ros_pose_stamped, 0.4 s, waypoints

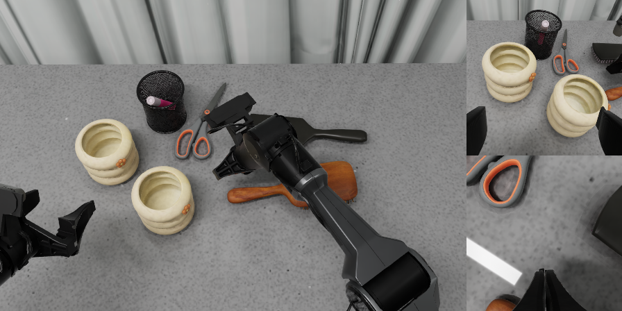R 428 -15 53, 29 19 -94, 57 -82 0, 0. L 267 249 222, 79 -31 -53, -28 -95 14, 82. Camera -1 -4 861, 48 1 -88, 0 -100 -1
right_pose: {position: {x: 0.4283, y: -0.0148, z: 0.0533}, orientation: {x: -0.940, y: -0.293, z: -0.168, w: 0.051}}
right_gripper: {position: 0.0000}
left_pose: {position: {x: 0.2675, y: 0.2492, z: 0.2215}, orientation: {x: 0.870, y: -0.094, z: 0.466, w: 0.130}}
left_gripper: {position: 0.0816}

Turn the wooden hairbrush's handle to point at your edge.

right_pose: {position: {x: 0.4293, y: -0.0166, z: 0.0334}, orientation: {x: -0.941, y: -0.291, z: -0.164, w: 0.048}}
left_pose: {position: {x: 0.2675, y: 0.2492, z: 0.2214}, orientation: {x: 0.870, y: -0.093, z: 0.465, w: 0.130}}
left_gripper: {position: 0.0805}
